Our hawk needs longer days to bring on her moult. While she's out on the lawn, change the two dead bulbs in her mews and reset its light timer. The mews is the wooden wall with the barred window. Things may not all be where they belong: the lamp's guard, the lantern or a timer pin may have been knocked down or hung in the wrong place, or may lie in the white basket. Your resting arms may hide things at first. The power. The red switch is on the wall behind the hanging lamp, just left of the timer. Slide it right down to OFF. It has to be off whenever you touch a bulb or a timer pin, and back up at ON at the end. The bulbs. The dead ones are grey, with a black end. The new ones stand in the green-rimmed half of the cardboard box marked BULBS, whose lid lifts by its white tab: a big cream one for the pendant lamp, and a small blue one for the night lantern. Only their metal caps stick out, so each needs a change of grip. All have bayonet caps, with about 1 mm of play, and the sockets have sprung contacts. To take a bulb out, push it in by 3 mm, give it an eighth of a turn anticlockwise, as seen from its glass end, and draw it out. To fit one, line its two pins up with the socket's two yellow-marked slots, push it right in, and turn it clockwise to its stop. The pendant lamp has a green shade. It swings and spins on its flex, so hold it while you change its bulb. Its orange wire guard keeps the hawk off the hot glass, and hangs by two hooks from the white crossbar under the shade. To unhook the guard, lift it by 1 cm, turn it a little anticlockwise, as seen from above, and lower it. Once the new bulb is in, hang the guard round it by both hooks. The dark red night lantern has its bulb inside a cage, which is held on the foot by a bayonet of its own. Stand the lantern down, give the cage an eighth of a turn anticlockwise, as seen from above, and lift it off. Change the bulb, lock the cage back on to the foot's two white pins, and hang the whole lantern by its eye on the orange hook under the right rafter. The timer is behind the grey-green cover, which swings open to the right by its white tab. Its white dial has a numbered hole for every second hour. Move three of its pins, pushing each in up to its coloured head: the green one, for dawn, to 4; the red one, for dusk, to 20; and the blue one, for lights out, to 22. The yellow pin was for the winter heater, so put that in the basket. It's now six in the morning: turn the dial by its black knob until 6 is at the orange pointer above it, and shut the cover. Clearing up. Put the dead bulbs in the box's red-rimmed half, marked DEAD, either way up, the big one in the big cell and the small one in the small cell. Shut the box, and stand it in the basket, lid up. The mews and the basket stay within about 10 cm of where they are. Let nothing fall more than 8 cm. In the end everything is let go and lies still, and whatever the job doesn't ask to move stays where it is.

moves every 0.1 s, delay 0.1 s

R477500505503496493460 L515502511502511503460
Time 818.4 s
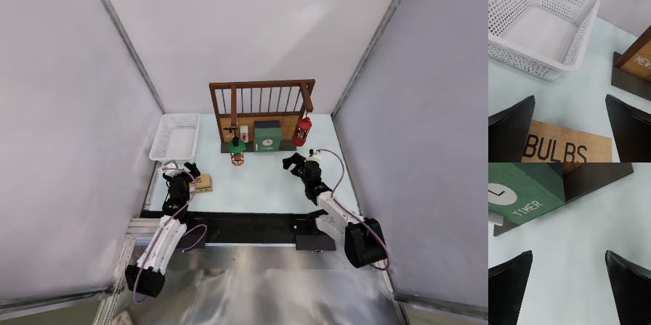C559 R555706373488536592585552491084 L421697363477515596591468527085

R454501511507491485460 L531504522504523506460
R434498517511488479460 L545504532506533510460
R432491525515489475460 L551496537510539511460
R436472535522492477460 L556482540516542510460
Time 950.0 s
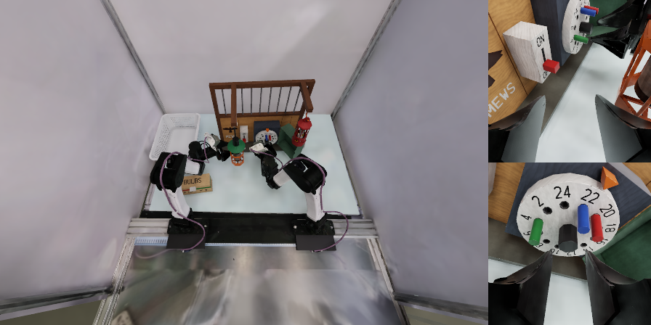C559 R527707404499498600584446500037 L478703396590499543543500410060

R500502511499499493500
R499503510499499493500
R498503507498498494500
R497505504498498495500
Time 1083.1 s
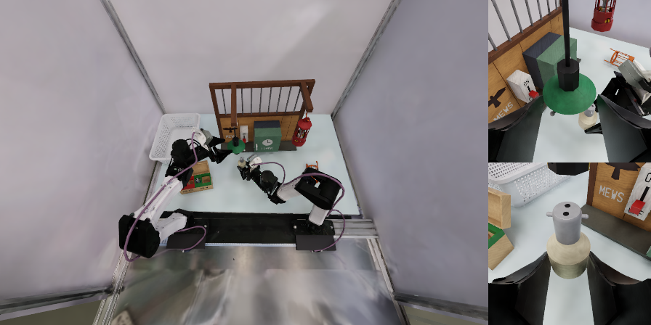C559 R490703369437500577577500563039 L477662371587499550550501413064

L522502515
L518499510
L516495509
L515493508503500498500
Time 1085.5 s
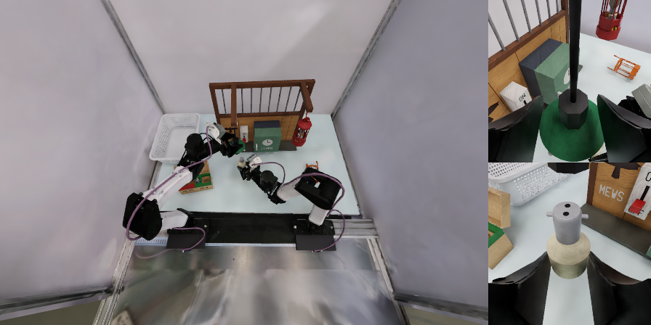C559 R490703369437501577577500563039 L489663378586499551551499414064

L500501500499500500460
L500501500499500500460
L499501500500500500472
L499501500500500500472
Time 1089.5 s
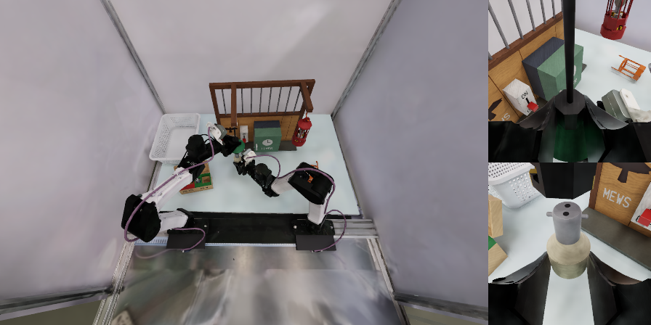C559 R484705377435504576576500565039 L489663378584500555555500416028

R500490502
R500492500
R500494500
R500497500
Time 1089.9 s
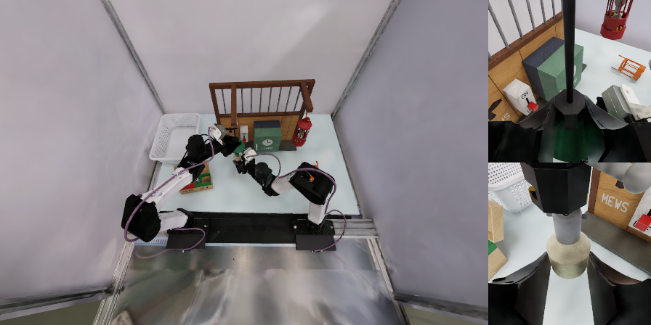C559 R484702378435502576576500565039 L489663378584500555555500416028

hold
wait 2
R499498500501499500490
R498496499502499501490
R498496499
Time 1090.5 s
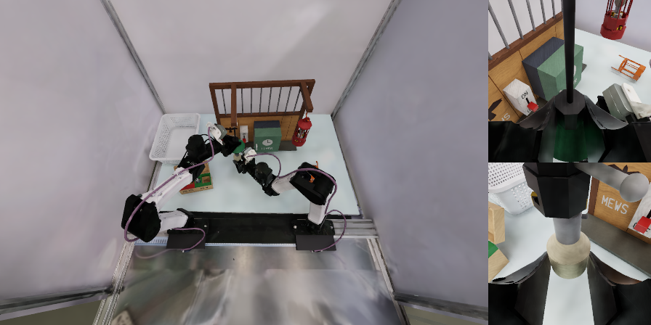C559 R484702378434501576576500566039 L489663378584500555555500416028

R498496499
R499496499
R499496499
R499496499
R498496499
R499496499
R499497499
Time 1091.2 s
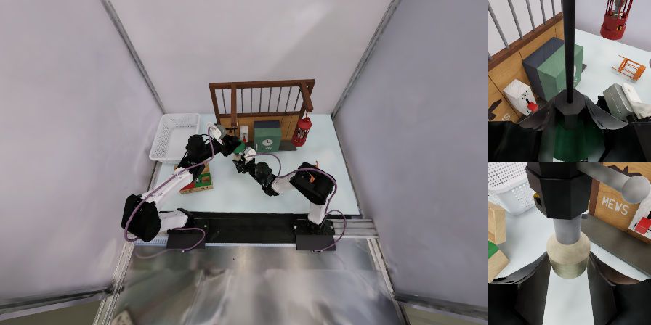C559 R484701378434501575575500566039 L489663378584500554554500416028

R499498499
hold
hold
hold
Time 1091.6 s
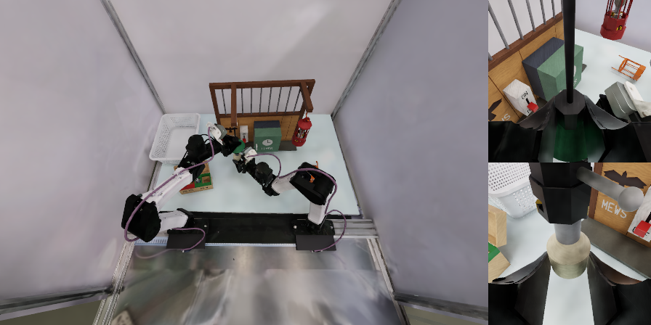C559 R484700378434499575575500566039 L489663378584500554554500416028

R499502499
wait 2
R500499500
R500497499
R500494499499499499490
R500492499
R500494499
R499496499
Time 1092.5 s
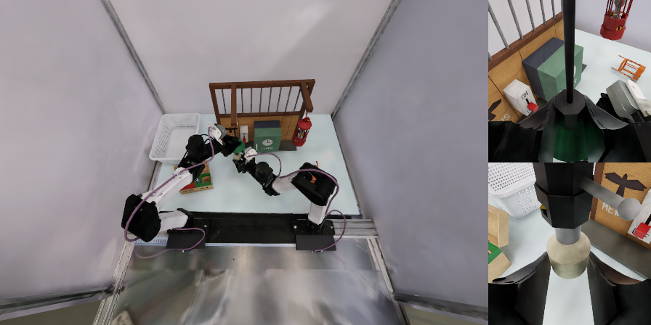C559 R484699377434500575575500566039 L489663378584500554554500416028

R499497500
R499496500
R500497501
R499496500
R499497500
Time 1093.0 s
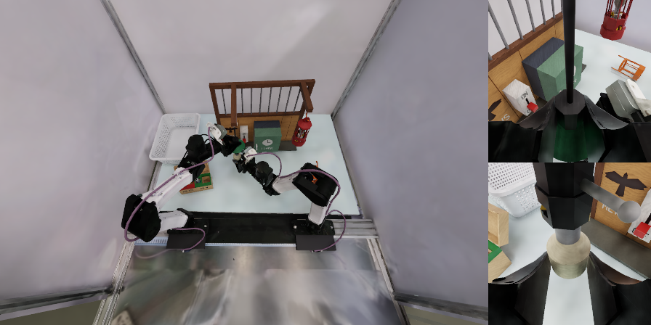C559 R484699377434500575575499566039 L489663378584500554554500416028

R499497500
hold
R501505500
R500503500
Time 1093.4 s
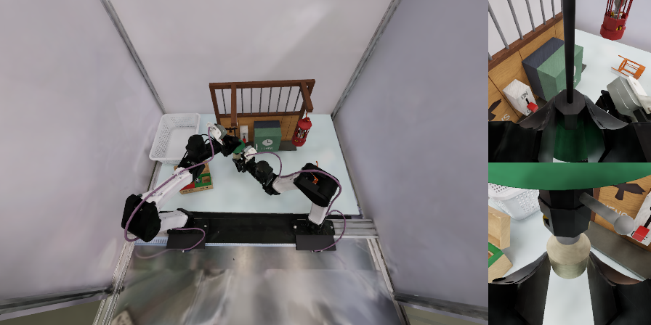C559 R484697377433499575575500567039 L489663378584500554554500416028

R500503500
R500503500
R500501500
R500498500499501499490
R501495500
R501492500499502500490
R502489501
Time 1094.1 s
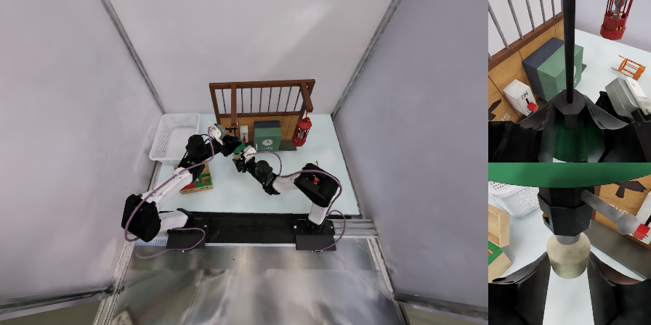C559 R484698377433501575575499567039 L489663378584500554554500416028

R501490501
R501490501
R501489502500502502490
R500489502501502502490
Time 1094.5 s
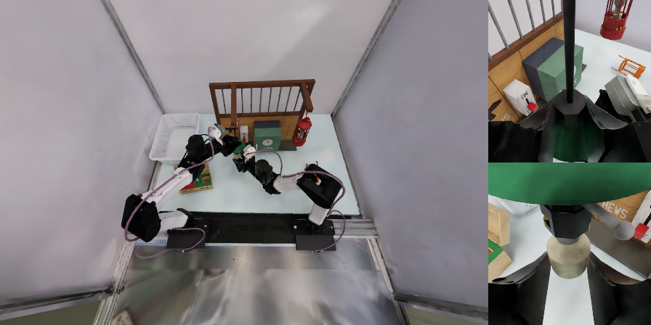C559 R484697377433504575575499567039 L489663378584500554554500416028

R500489502501502503490
R500489502501502503490
R500489502501502503490
R500489502501502503490
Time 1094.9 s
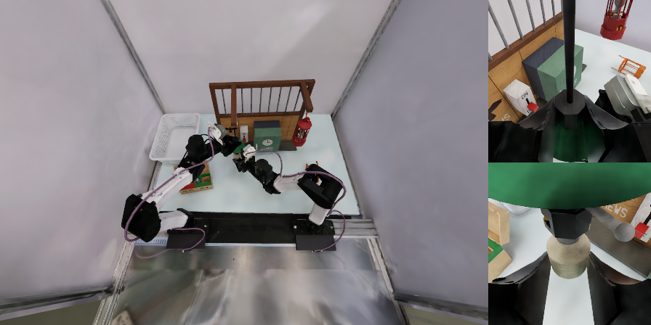C559 R484697377434505575575499567039 L489663378584500554554500416028

R500490502502502503490
R500493501501502503490
R500494501501501503490
R500494501
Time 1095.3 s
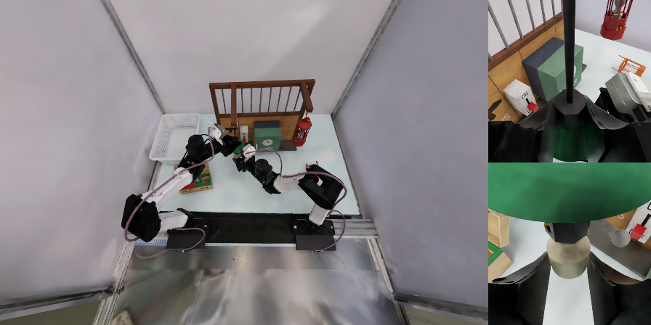C559 R484696377435504576576499565039 L489663378584500554554500416028

R500494501
R500494501
R500494501
R500495501
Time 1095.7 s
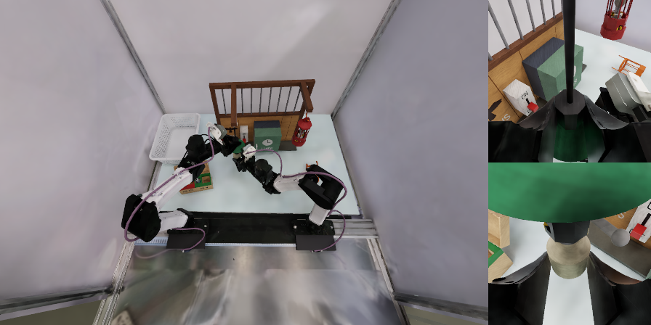C559 R484696377435504576576499565039 L489663378584500554554500416028

R500495501
R500495501
R500495501
R499495500
R499495499502492501490
R498495499502484501490
R498495498502476501490
R498495496502472500490
R498496494502470500490
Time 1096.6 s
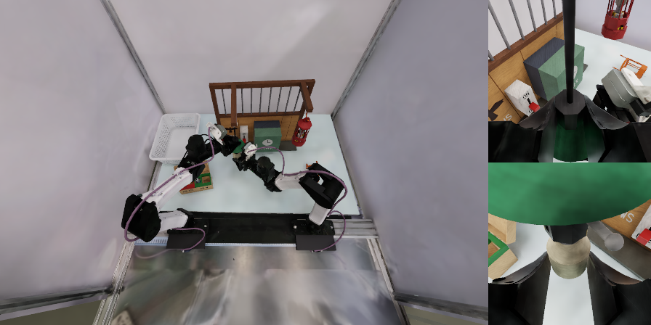C559 R484696377426504567567501574039 L489663379584500555555501416028

R498496494503469500490
R497495495503469500490
R496495496503468499490
R496495497503468499490
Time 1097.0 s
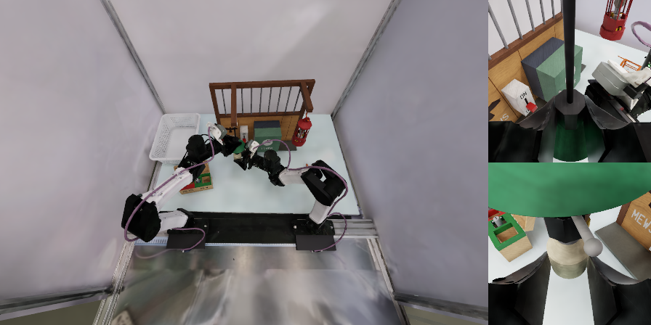C559 R484696376411504545545502589039 L489663378584500554554499416028

R497496496503468499490
R497496496503468500490
R498495495503468500490
R499495495503467500490
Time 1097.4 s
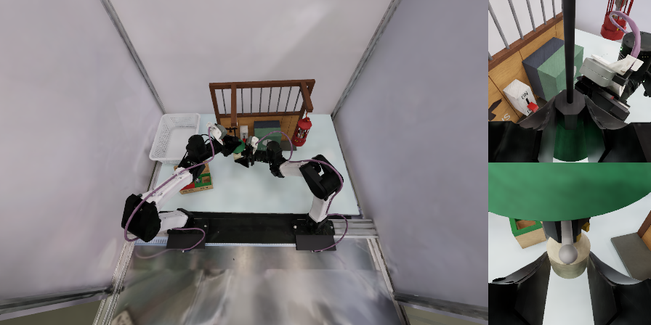C559 R484696376402504520520502598039 L489663378584500555555500416028

R500495494503467499490
R500495494502475500490
R501495494502483500490
R502495494501490500490 L501501498
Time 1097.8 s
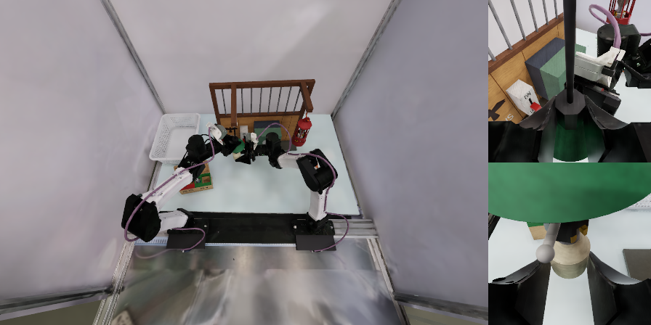C559 R483696377400504497497500600039 L489663379583500556556502417028

R502495493500491500490 L502500497
R502495493500491500490 L502500497
R502495493500491500490 L502500497
R502495493500491501490 L502500498
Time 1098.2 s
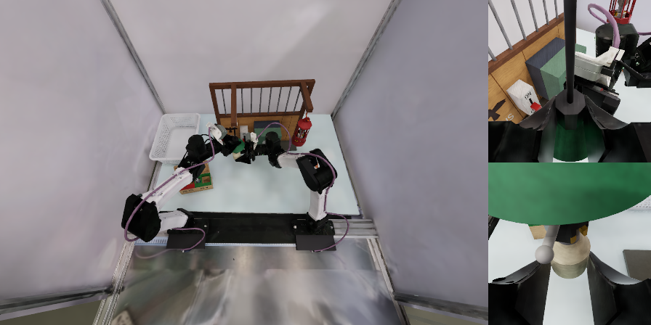C559 R483696376400505496496500600039 L489663379583500556556502417028

R502495493500492501490 L502500498
R502495494500494501490 L502500498
R502495493500495501490 L501500497
R501496494501496501490 L501500498
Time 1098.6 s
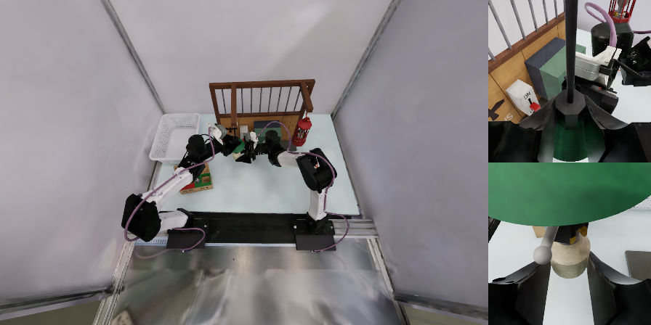C559 R483696376400505492492500600039 L489663379583500555555501417028

R501496495501496501490 L501500498
R500496495501497501490 L501500498
R500496496501497502490
R499496497
